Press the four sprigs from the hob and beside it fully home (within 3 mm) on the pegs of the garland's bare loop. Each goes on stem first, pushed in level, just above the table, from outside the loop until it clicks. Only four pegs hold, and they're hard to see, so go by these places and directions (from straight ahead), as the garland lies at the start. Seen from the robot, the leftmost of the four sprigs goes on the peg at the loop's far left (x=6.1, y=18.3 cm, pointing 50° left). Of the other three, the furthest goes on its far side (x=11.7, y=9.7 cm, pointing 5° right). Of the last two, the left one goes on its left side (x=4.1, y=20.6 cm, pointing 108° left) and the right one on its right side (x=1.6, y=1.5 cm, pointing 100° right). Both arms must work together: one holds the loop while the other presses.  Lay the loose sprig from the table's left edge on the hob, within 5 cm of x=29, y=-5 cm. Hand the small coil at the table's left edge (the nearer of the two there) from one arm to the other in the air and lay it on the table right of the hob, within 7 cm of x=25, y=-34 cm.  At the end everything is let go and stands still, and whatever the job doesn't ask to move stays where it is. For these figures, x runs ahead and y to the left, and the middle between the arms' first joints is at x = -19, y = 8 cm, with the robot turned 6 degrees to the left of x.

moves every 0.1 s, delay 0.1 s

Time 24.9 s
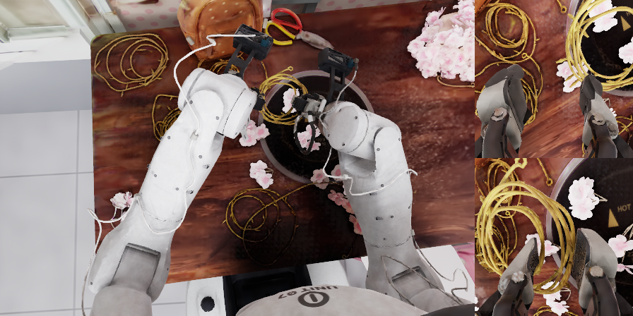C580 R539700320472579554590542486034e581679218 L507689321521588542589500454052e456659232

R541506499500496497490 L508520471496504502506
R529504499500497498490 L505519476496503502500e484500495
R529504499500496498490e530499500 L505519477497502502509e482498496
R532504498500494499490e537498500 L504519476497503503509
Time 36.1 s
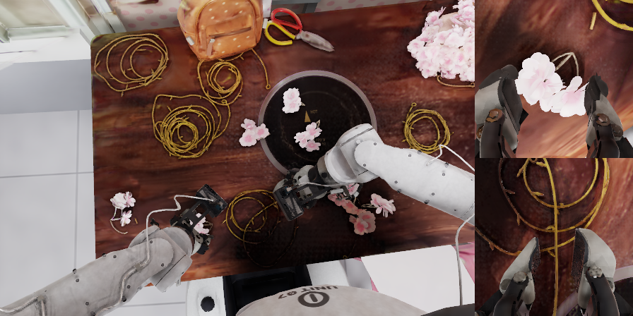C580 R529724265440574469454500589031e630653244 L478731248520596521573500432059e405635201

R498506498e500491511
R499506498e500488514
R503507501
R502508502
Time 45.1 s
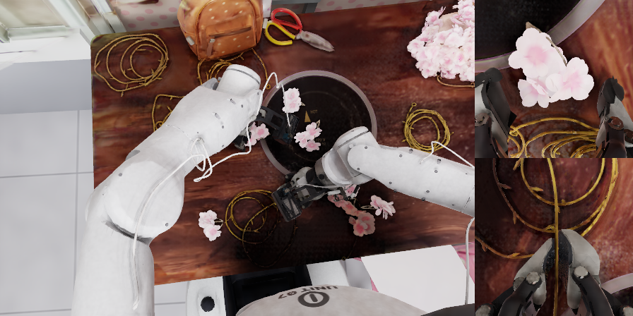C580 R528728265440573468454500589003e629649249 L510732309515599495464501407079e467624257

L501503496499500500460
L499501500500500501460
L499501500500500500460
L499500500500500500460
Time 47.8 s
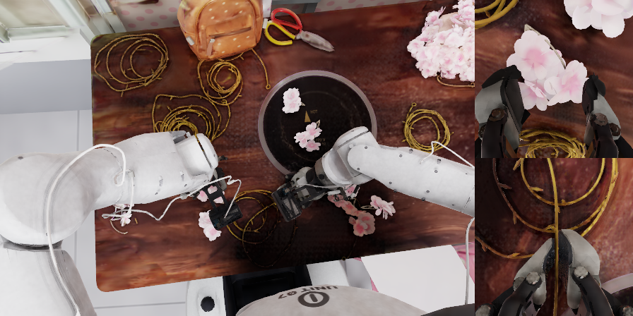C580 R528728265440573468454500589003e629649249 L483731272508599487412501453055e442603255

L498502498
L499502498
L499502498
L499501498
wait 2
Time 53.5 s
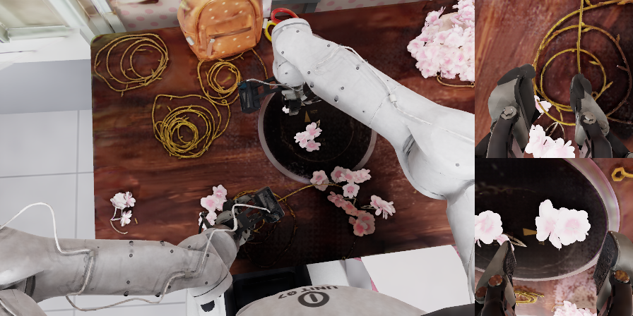C580 R536719328508600499486502599080e580631274 L510718259537579548557521421031e418628233

R504495508503500498500 L512501490501489496500e508529488
R500498503 L504501497501494498500e501518488
L501502498
L498501501
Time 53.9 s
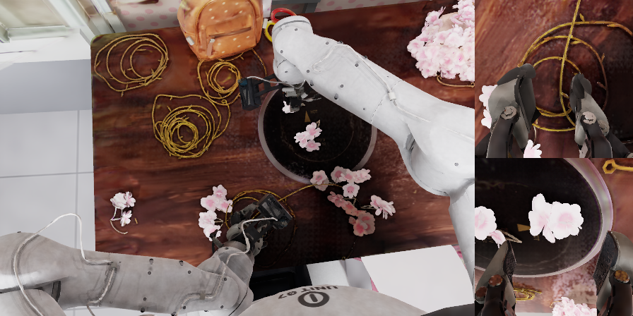C580 R537718330510600501486500599080e580629275 L514718256533577555569520431031e422638230

L498500502
L498501502
hold
hold
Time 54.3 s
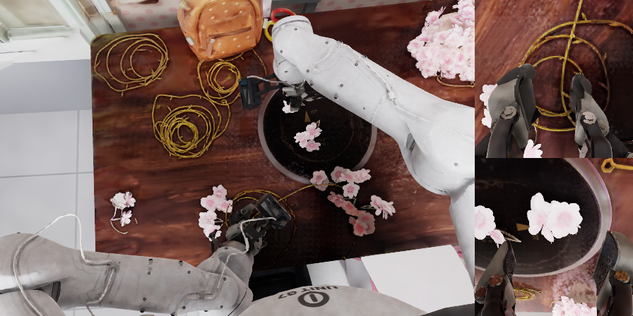C580 R537717330510600502486500599080e580628275 L514718256533576556570520431031e422639230

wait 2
R500508500 L500507499
R501515500 L500513499
R503520498499501500500 L500517498
R502519498 L501515498e499517482
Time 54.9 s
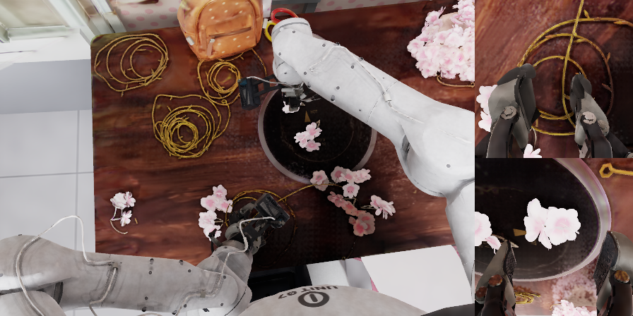C580 R537721331509600502487499599080e578630274 L513721257533576556570520431031e422640229

R502516499 L500513498e497517479
R502513498 L498512497
R502510498 L499509498
R501508499 L500506499
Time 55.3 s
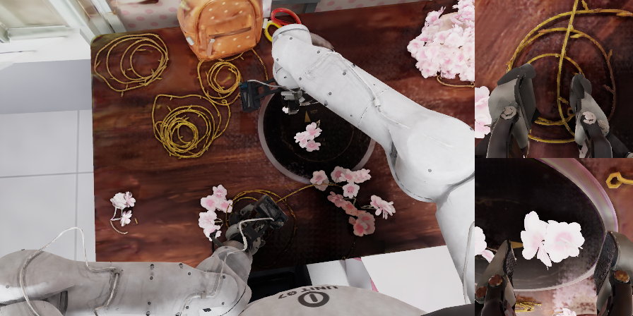C580 R537726331509600501488500599080e575632273 L513726256533576556570520431031e421645223

R501507499 L501505499e499510486
R502508498 L502506499e499512483
R502509498500501499500 L499508498
R501508498 L499506498
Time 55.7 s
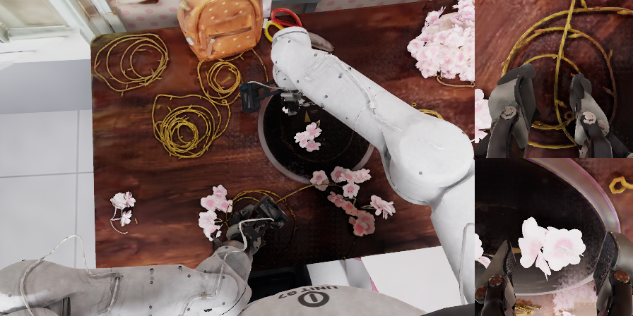C580 R537729331509600501488500599080e573634272 L514728256533576556569520431031e421648219

R500505499 L500503499
R501502499 Le500503494
R501501499499499500460 L501500500500500500469e499503495
R502502499499499500460 L499501499499500500469
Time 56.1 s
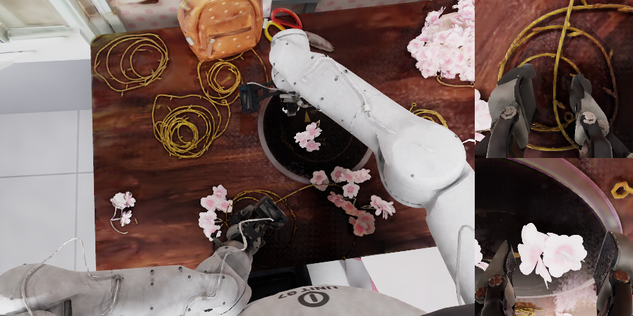C580 R537730331509600501489500599074e571635271 L514729256533576556569520431025e421649218

R502502499500500499460 L499500499499500500483
R500501498500500500460 L500500500
R500501498500500500460
R501501499499500500460
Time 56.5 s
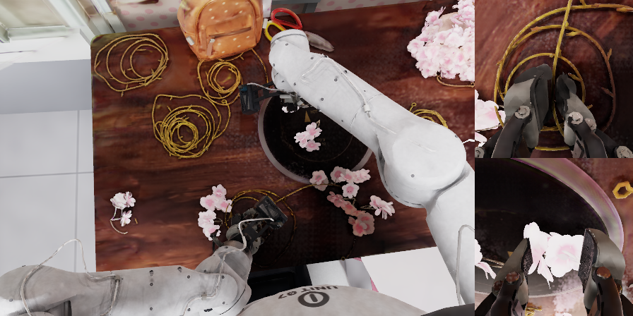C580 R537730331509600502489499599047e571635271 L514729256533576555570520431004e421649217

R501501499499500500460
hold
hold
hold
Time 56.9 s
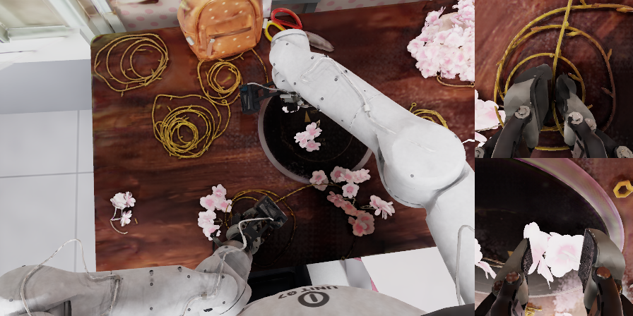C580 R538730331510600501489500599047e572634271 L514729256533576555570520431004e421649217

hold
R500489500
R500477500
R498469497501504500490
R495468493501508500490
R490480482500517501490
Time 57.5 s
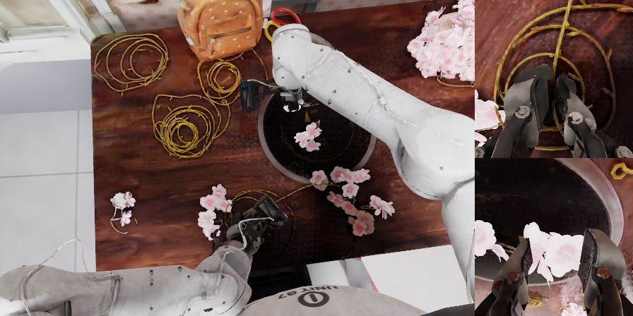C580 R537722329510599500494500600047e578631274 L514729256533577555570520431004e421649217

R487490475500526501490
R486497469500528501490
R485499467500529501490
R486500467499528500490e506497501
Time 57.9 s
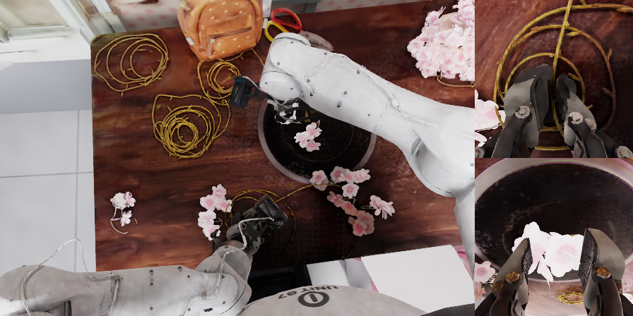C580 R532718318509600498532499595047e584630275 L514729256533577555570520431004e421649217

R485500467499528500490e504495502
R487498471501528499490
R486498470500528500490
R486500469500528501490
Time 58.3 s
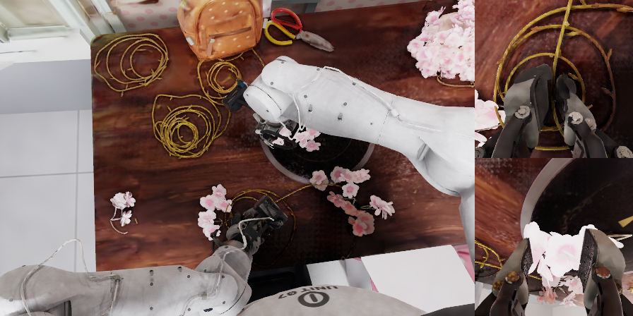C580 R526718304508599494570499571046e586631275 L514729256533577555570520431004e421649217

R485501468500528501490
R488506474499523501490e503506498
R490512480499517501490e500507497
R497521492501509500490
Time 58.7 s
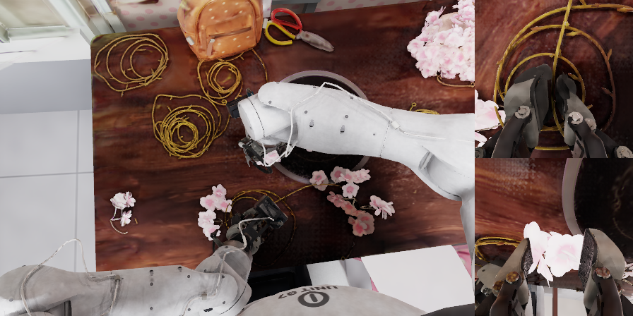C580 R521719292504600491592500539046e588634273 L514729256533577555570520431004e421649217

R497527495
R499522499
R499515501
R499508502
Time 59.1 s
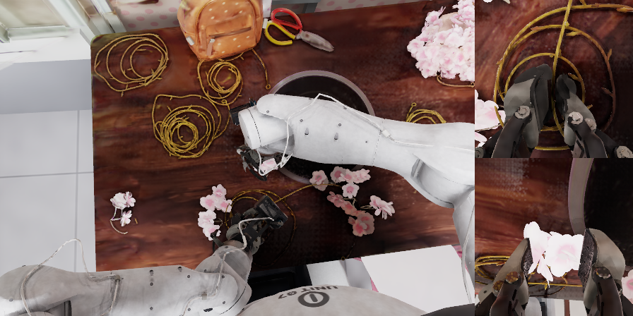C580 R521728290503600491594500535046e587639271 L514729256533577555570520431004e421649217

R499503501
R499500502
R499500503
R499500503
R499500503
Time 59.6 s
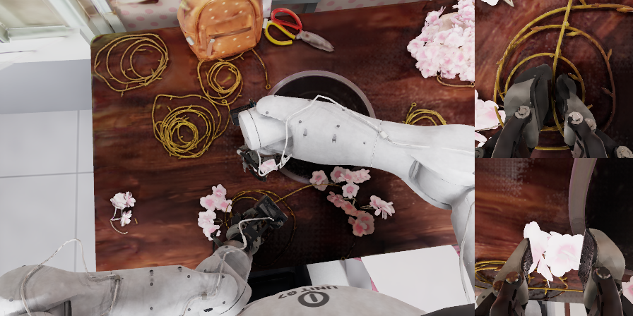C580 R520729290503600491594500535046e587640271 L514729256533577555570520431004e421649217

hold
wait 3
R500500498500499500490
R500500496
R499500494500498500490
